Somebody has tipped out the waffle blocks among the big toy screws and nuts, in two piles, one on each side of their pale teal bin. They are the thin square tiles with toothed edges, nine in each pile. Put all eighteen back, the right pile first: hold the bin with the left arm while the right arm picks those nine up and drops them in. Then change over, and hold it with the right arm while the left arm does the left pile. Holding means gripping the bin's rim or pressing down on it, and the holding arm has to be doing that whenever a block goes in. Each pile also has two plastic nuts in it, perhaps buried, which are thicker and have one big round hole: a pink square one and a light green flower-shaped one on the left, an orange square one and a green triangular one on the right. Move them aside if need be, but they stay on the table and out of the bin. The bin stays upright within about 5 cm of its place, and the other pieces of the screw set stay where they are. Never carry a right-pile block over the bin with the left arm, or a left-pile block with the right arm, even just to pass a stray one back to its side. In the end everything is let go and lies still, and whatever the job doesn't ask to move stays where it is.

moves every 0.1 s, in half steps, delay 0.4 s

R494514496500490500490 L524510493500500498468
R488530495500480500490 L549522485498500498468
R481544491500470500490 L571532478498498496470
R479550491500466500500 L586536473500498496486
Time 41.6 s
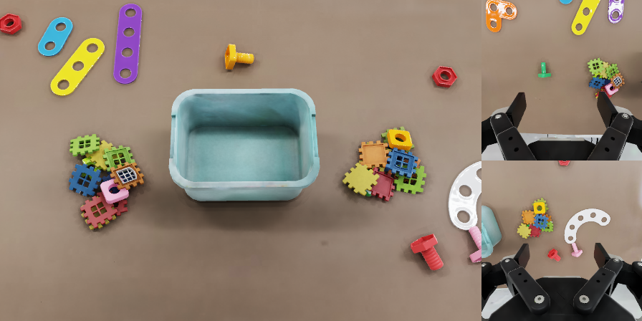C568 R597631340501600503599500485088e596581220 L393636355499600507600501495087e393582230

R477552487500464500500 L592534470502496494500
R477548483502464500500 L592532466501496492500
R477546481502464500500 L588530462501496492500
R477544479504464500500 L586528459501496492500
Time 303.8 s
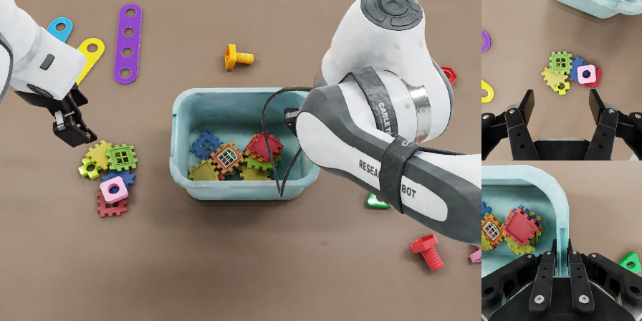C568 R530694336488599500599512500014e585586235 L437677336517599500532495405070e396581224

hold
hold
hold
hold
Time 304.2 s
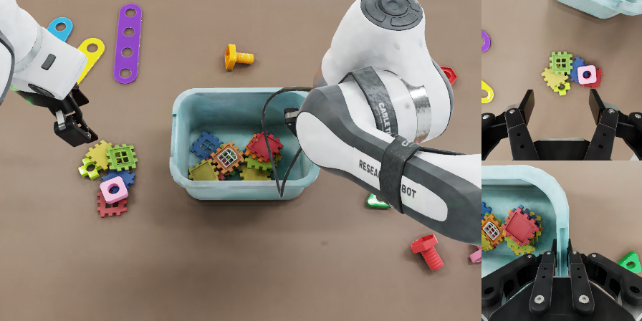C568 R530694336488599500599512500014e585586235 L437677337517599500532495405070e396581224

hold
L508526499497500508500
L518554503495500518500
L524578506494500528500
L527592512496502534500
L527594518496502536500
L525594520496502536500
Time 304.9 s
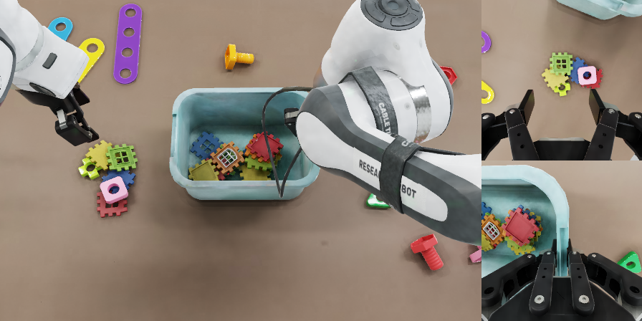C568 R530694336488599500599512500014e585586235 L438678337516599500532494405070e397581225

L515592521498502536500
L509586519498502534500
L501562518500502526500
L493552516501502516500
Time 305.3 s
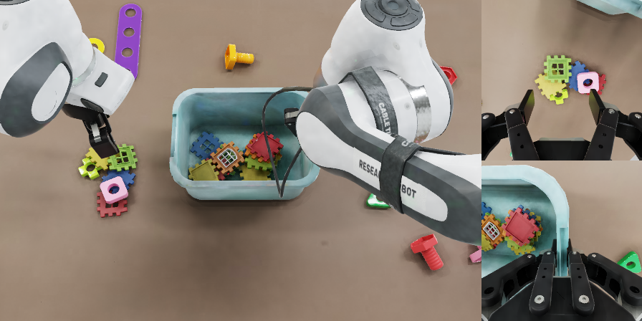C568 R530694336488599500599512500014e585586235 L443691336502600496533495406070e400583234

L485542515503502510500
L481538511504502508500
L479534509506502508500
L478524507506502508500
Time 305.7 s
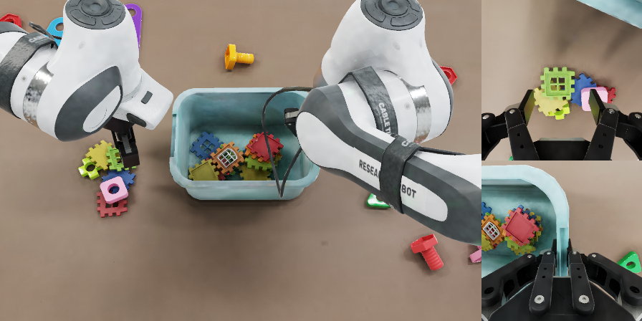C568 R529694336488599500599512500014e585586235 L446704337488599492533497406070e405586245

L478522503506502506500
L476518502504502506500
L476520502504502506500
L476518502504502506500
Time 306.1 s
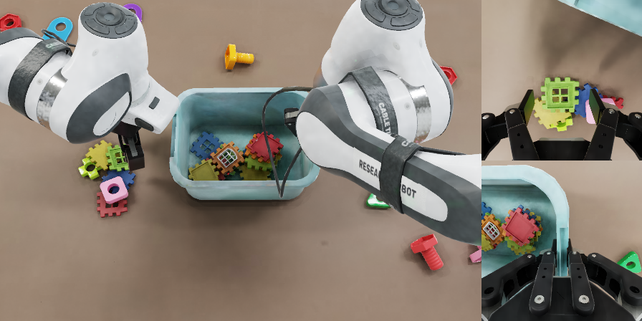C568 R529694336488599500599512500014e585586235 L447710338487599492533497406070e406588249

L476520502504502506500
L476522502506504506500
L476518502506504506500
L478512501506502506500
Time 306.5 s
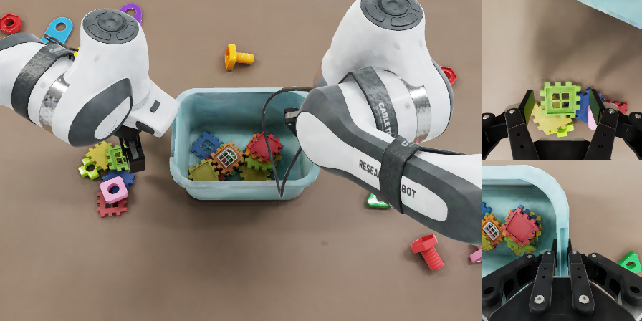C568 R529694336488599500599512500014e585586235 L447713338487599492533497406070e406589251

L478506501504502506500
L478502503504502506500
L478502503504502506500
L478502503504502506500
